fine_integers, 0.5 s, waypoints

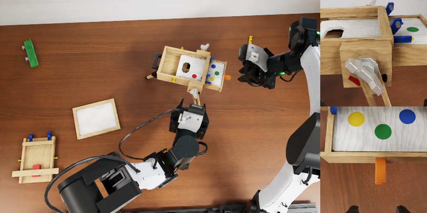R 398 -235 183, 18 60 -78, 96 -29 0, 26. L 320 -81 151, 94 -30 -13, -31 -95 1, 63. Camera 27 32 896, 37 -2 -93, -5 -100 0
39790,-23549,18328,-21139,-15720,-7483,2586,31965,-8131,15084,21878,-3319,19192,6317

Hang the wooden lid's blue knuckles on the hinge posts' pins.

40088,-24136,18689,-21200,-15819,-7598,2626,31596,-7804,15496,21831,-3050,19311,6404
